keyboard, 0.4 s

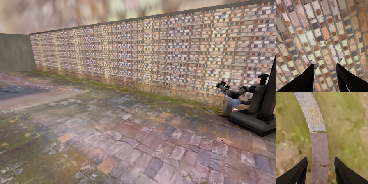R 1685 1094 2403, -22 85 47, 78 -13 61, 41. L 1397 554 2174, 68 16 71, -32 94 9, 35. Base. Camera 1124, 0 30 95, 100 0 0

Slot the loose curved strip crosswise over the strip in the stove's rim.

R> d2 f9 s2
